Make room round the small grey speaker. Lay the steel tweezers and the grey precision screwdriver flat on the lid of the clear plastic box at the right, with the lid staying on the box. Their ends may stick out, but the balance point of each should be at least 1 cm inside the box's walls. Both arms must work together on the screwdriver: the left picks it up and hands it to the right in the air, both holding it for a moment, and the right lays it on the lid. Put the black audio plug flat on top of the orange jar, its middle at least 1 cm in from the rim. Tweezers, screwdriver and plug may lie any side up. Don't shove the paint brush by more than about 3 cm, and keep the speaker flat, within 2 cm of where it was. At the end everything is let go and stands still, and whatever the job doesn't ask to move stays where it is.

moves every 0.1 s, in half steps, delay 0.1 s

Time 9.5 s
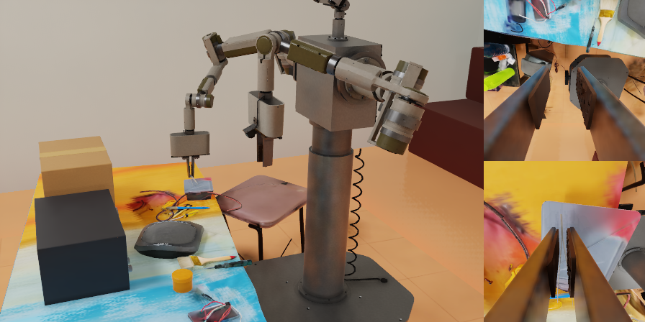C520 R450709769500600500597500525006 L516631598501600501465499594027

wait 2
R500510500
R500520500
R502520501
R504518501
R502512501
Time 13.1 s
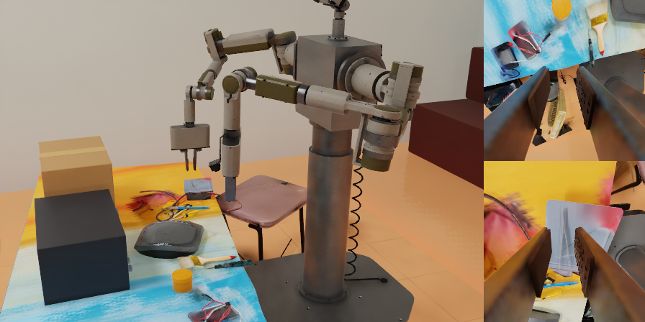C520 R451702768500600500597500525022 L491656592498600506506494600027

L452614480497538501500
L458620480497538501500
L469622480497538501500
L478620484496538501500
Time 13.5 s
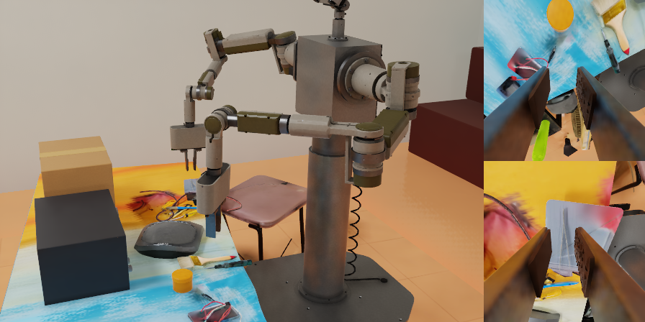C520 R451702768500600500597500525022 L481681587497600505536497593026

L485616484494536498500
L491610488496534499500
L499600491496530499500
L505586491495526496500
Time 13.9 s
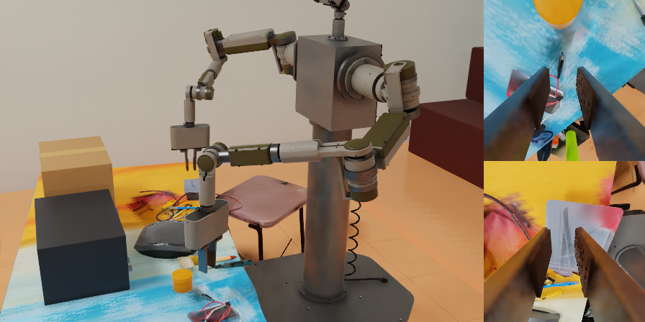C520 R451702768500600500597500525022 L477705584498600502561500579026

L504568495497522497500
L505550498498516499500
L503528497498508499500
L503510499
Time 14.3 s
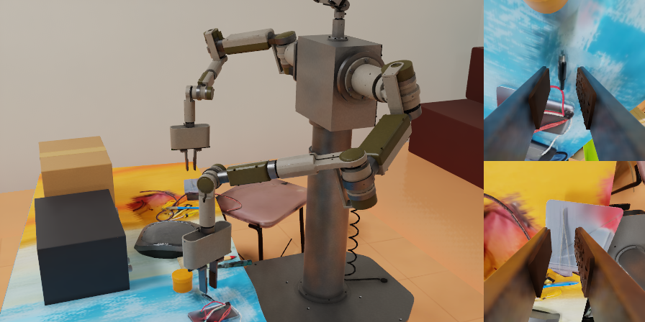C520 R451702768500600500597500525022 L478718582499600499572501570026

hold
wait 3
L498512499
L496524499500498500500
L498518499
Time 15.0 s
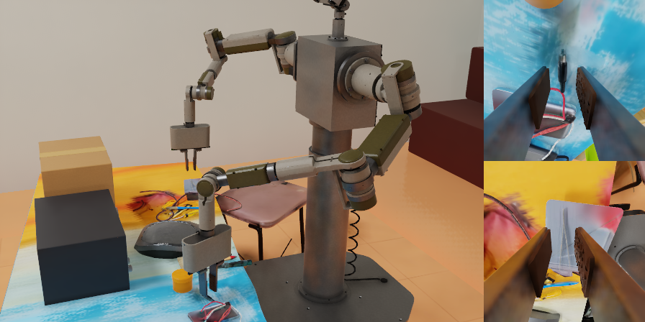C520 R451702768500600500597500525022 L478720582500600499572501569026

L500512500
L500512500
L500512500
L499512502
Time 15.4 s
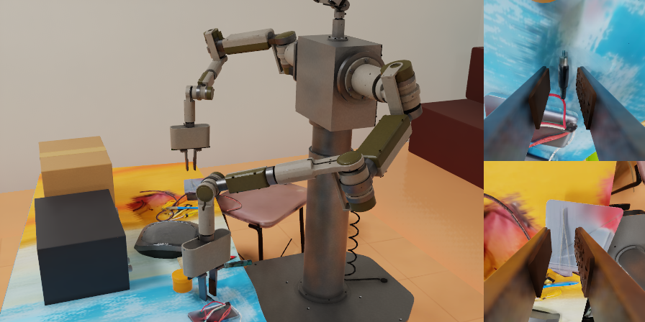C520 R451702768500600500597500525022 L477723582500600499572501570026

L502506501500500500473
L500502500500500500473
L500500500500500500490
L500500500500500500490
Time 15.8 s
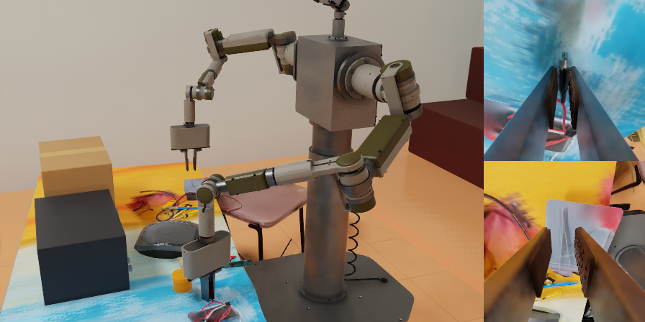C520 R451702768500600500597500525022 L477725582500600499572501570010

L500500500500500500490
L500478500
L500456500500496500490
L498432499500480500490
L498416499500468500490
L496434499499468502490
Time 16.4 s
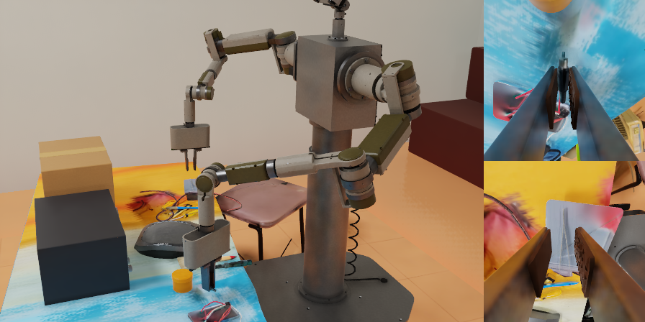C520 R451702768500600500597500525022 L478714583500600499564500577010

L497456497499468502490
L499478497500482500490
L500494500
hold
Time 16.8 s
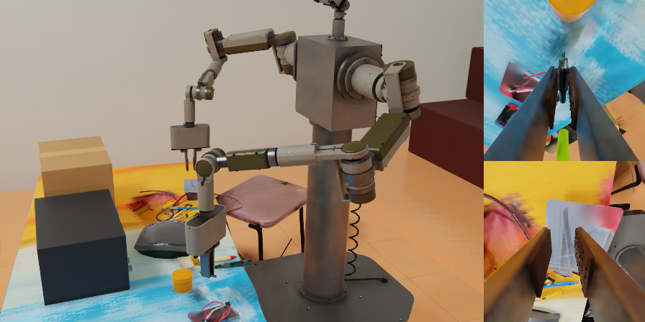C520 R451702768500600500597500525022 L477706583500600499549501587010

hold
L487502506500494500490
L459508523500476500490
L432512547500460500490
L420512562500454500490
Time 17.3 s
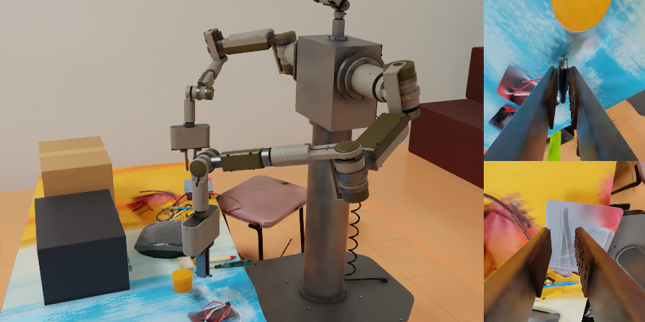C520 R451702768500600500597500525022 L472707585501600499537501593010

L428510563500456500490
L454504549501472503490
L482500519501492503490
L497500503
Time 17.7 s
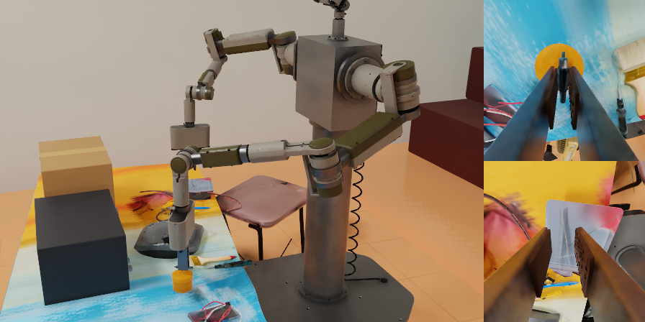C520 R451702768500600500597500525022 L460709596500600500512500599010

hold
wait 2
L497506497
L495514496
L497516497
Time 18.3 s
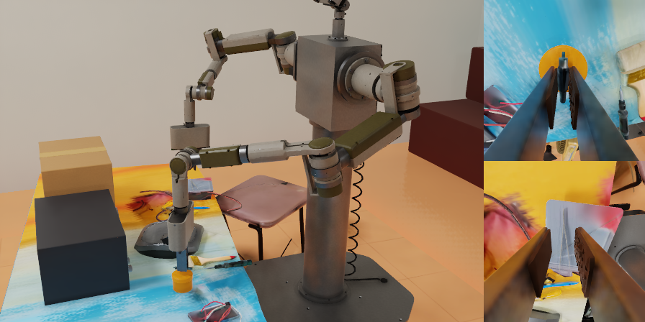C520 R451702768500600500597500525022 L459709595499600499511501599010

L498514499
L498510499
L500506500
L500502500500500500520
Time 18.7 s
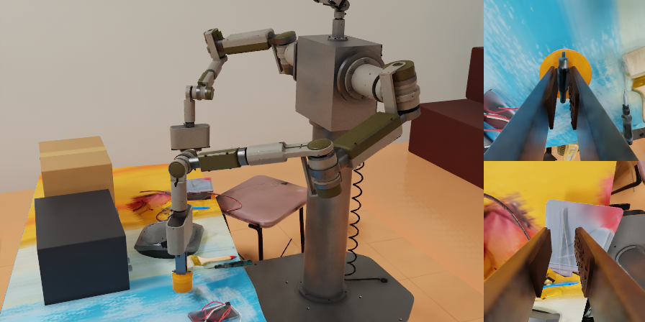C520 R451702768500600500597500525022 L459712595499600499511501599010

L500500500500500500520
L500500500500500500508
hold
hold
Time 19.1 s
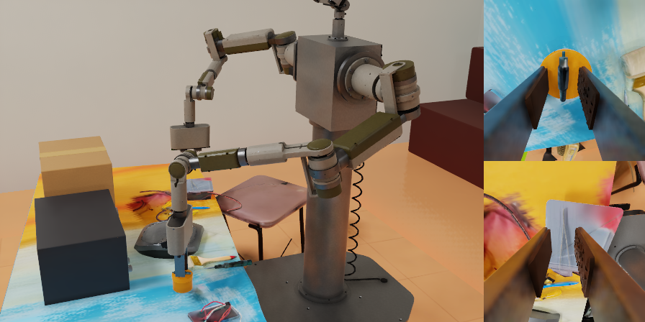C520 R451702768500600500597500525022 L459712595499600499511501599030

hold
L500478500
L500456500
L498454499
L499458497
L500476500
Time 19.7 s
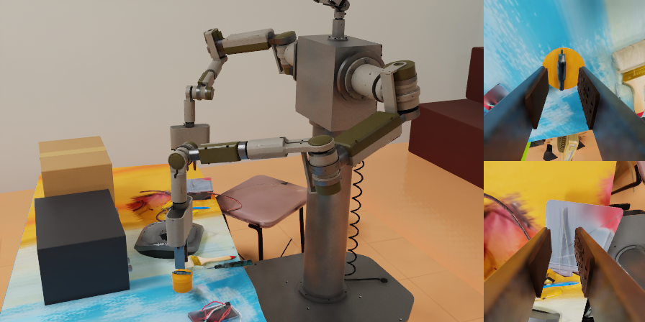C520 R451702768500600500597500525022 L459705595499600499512501599030

L498494499
hold
hold
L505504508501498498500
L524516528500492494500
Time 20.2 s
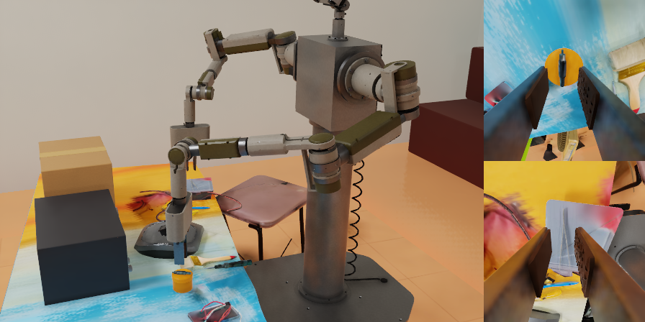C520 R451702768500600500597500525022 L459702595499600499511501599030

L543528550501486492500
L561538567502482490500
L576540577503478486500
L584540578501476485500
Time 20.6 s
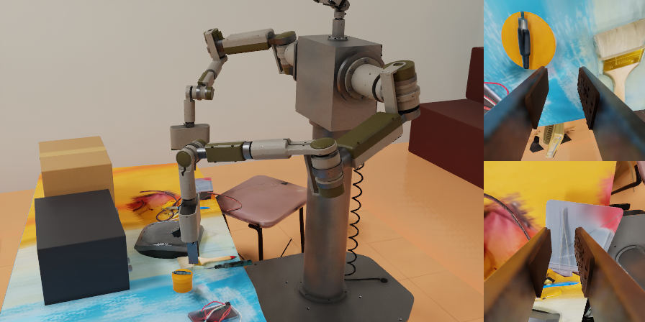C520 R451702768500600500597500525022 L469709607506600501498499600030

L583534575500478487500
L577526564500482489500
L561520548499486491500
L536512530499492496500
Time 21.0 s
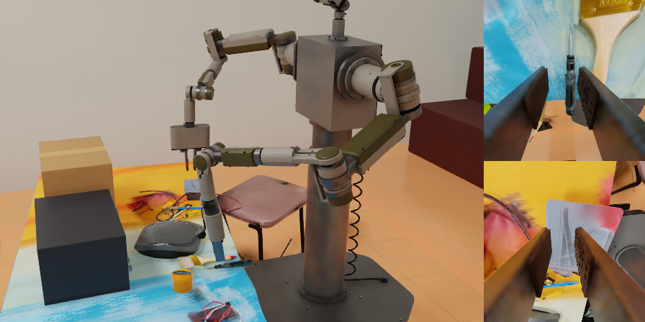C520 R451702768500600500597500525022 L486715622515599503482500598030

L513504511
hold
hold
hold
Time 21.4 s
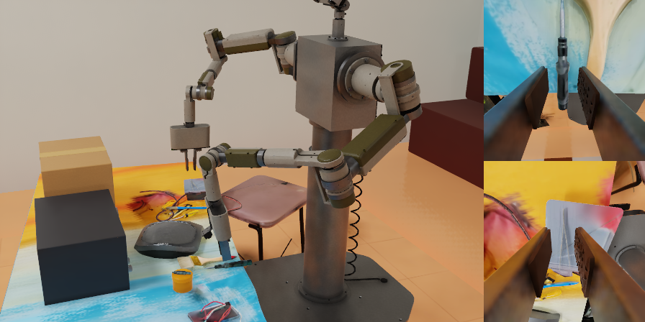C520 R451702768500600500597500525022 L489716625516599503480501598030

hold
L506506500
L511510500
L506516500
L503522499
L502520501
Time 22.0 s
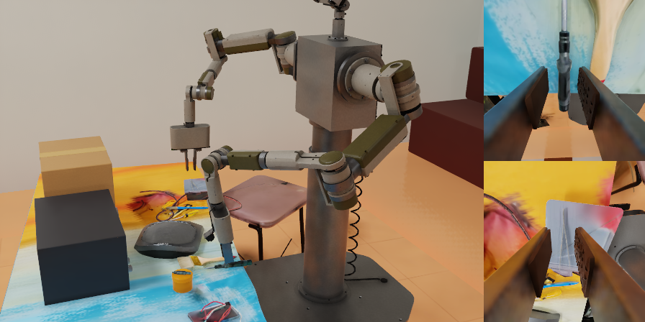C520 R451702768500600500597500525022 L491719624516599502479501598030

L500516500
L500514500
L500514500
L500512500
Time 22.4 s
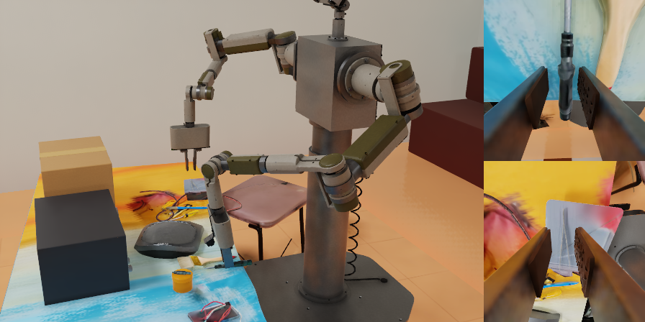C520 R451702768500600500597500525022 L491722624516599502479501598030

L500512500
L500506500501502498470
L499502502501502498470
L499500502500500500482
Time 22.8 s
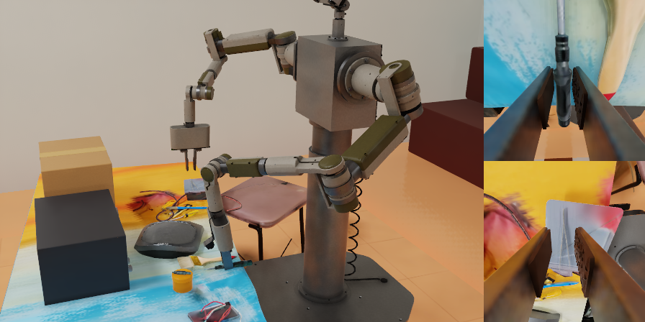C520 R451702768500600500597500525022 L491724624517599502480501598018

L502500501500500500482
L500500500500500500482
L500478500
L500456500
L497438501
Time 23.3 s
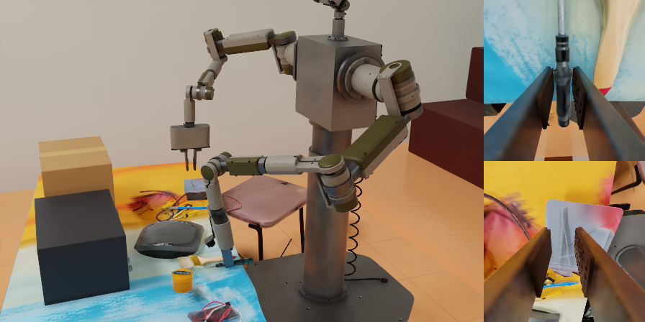C520 R451702768500600500597500525022 L491722625518598503480501598018

L498428499
L499456497
L499488497
hold
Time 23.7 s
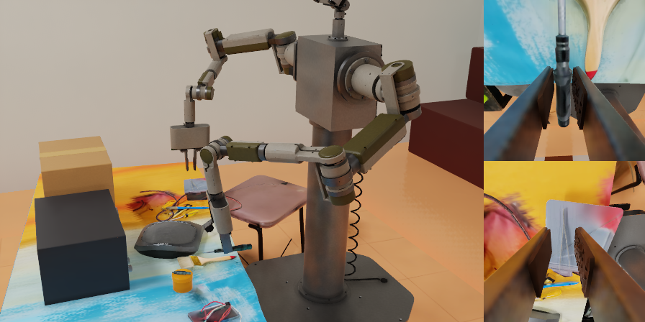C520 R451702768500600500597500525022 L490711624517599503480501598018

hold
R500492487500502500518 L493492512500492500490
R501484473498502499518 L487482523500482500490
R502472454496500499500 L479470539500472500490
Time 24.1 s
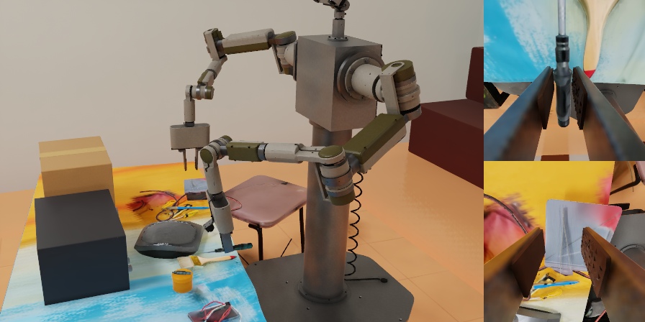C520 R451701767501600500597500524037 L490710626517598504475501597018

R504464442494502498500 L473460550499466502490
R503460435494502500500 L472456554499466502490
R502462437 L472456554500464500490
R504462437496500501500 L471458555500464500490
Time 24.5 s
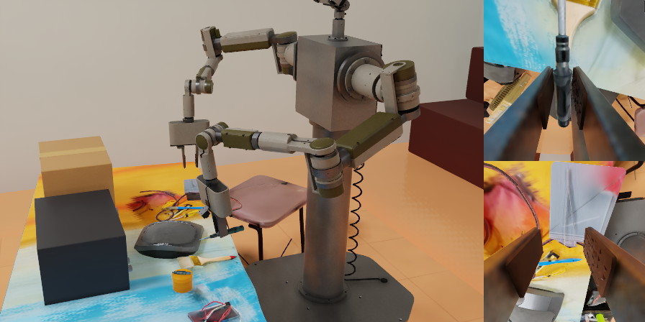C520 R452693754501600496597499523039 L485701636515599508450501587018

R504460436494502500500 L472458554502464501490
R502460437494502500500 L472458554502464501490
R502460437494500500500 L470458553500464500490
R502460437494502498500 L469456555499464502490
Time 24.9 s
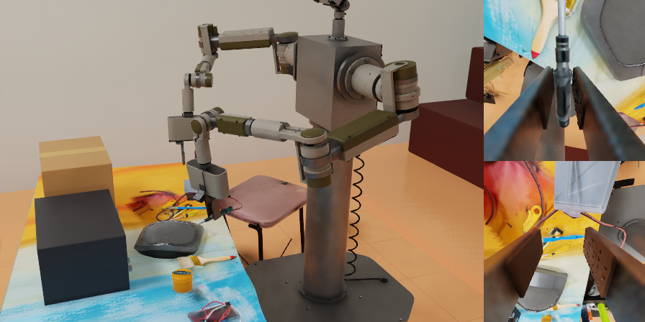C520 R453685741502600492598500521039 L479693648513598512427501568018

R504460436 L472456554499464502490
R504460437496500501500 L472458554500466500490
R504460436494502500500 L471458555500466500490
R504462437494502500500 L471456555500464500490
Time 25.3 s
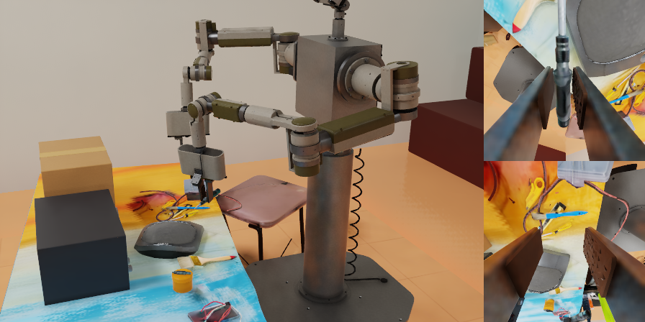C520 R454677728503599488598500520039 L473683660508599515410501545018

R504462437494500500500 L472456554500464500490
R504460437496502499500 L474458554500464500490
R504460437496502499500 L472458554499464502490
R503460435494502500500 L472458554499464502490
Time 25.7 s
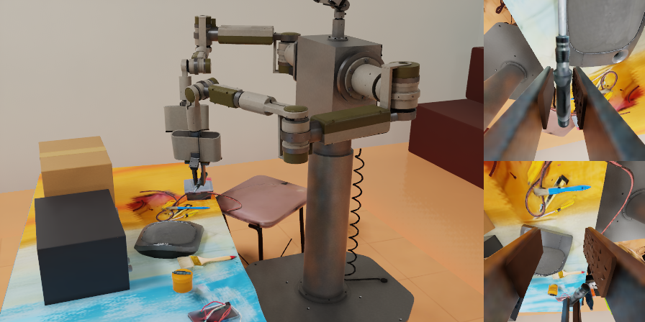C520 R454668714504599484598499518039 L467674672504599517401501516018

R504460437 L473458556500466500490
R505466446496500501500 L476462549500470500490
R503470452494500500500 L479468541500474500490
R502478467 L485478529500482500490
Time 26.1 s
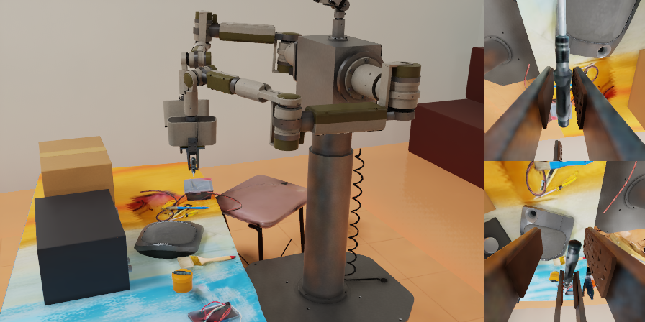C520 R455661702504598480599500517039 L461666682499599517400501490018

R502486477 L491484520499488502490
R500494489 L497492509
hold
hold
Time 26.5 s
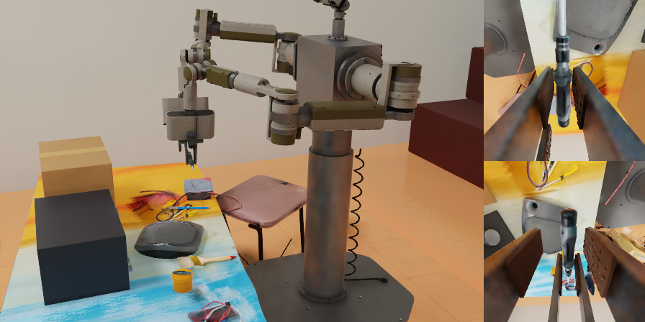C520 R455658697504598479599500517039 L459663686497599517402500483018

hold
L495486502
L490474503
L490472503
L492474504
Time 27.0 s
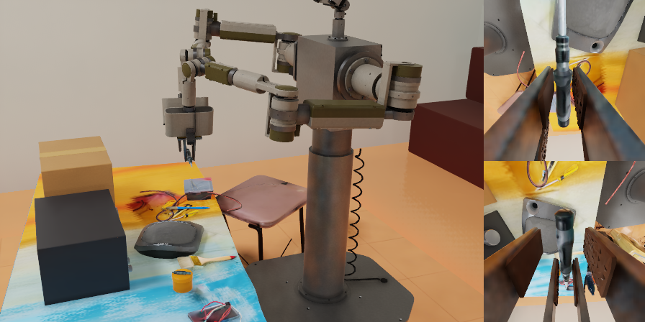C520 R455658697504598479599500517039 L458660686497599517402500482018

L497486503
hold
hold
hold
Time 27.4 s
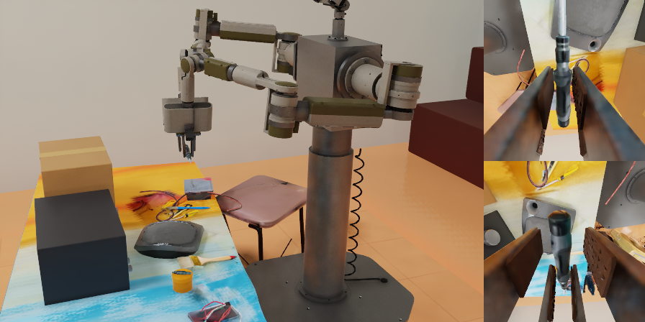C520 R455658697504598479599500517039 L457657687497599517402500482018

R502500501500502500460
R500500500500502500460
R500500500500500500481
R500500500500500500482
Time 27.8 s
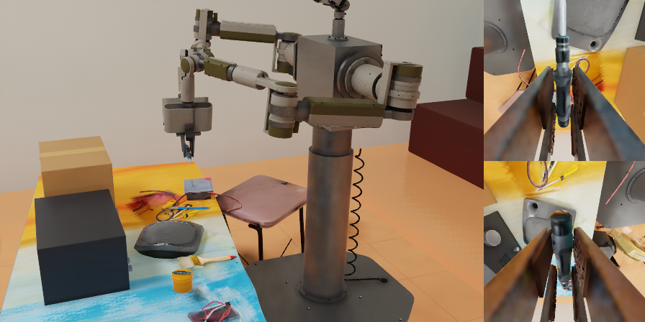C520 R455658697504598479599500516019 L457657687497599517402500483018

R500500500500500500482
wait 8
L498500499500500500522
L500500500500500500522
L500500500500500500511
hold
hold
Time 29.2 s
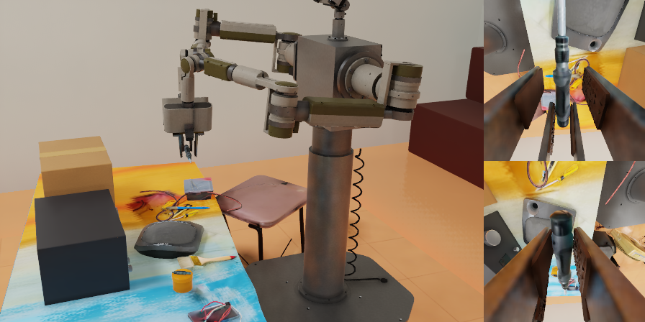C520 R455658697504598479599500516019 L457657687497599517402500482039

hold
L504486484
L506472466
L507458447
L508446437
L507454447
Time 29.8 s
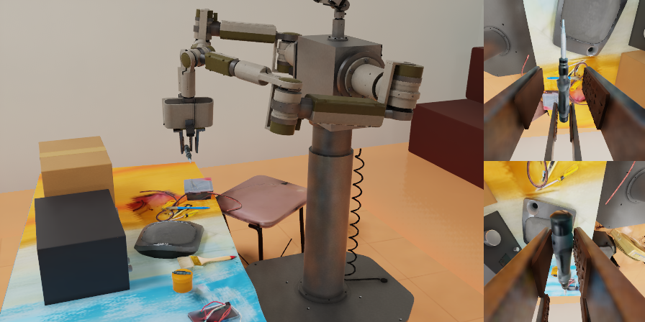C520 R455658697504598479599500516019 L459650679497599517402500483039

L506468462
L503484480
L499496496
hold
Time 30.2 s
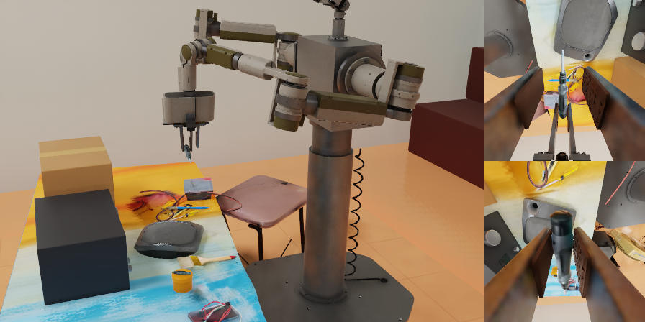C520 R455658697504598479599500516019 L460645672497599517402500482039

hold
R497510509
R484534537498500499490
R471568573497498497490
R466598609497498497490
